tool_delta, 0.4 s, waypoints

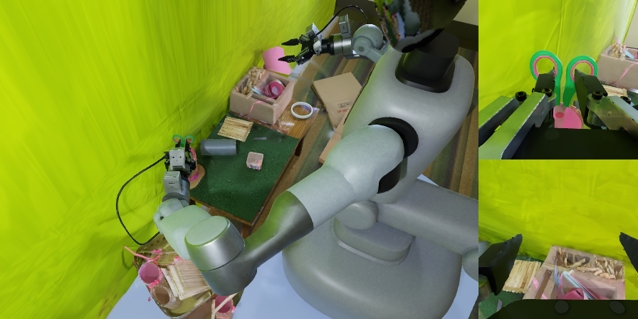R 146 755 1123, -94 28 20, 20 -1 98, 92. L -181 856 781, -2 9 100, 100 0 2, 19. Camera 1042, 0 77 64, 100 0 0

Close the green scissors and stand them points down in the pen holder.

L462496503501501500485
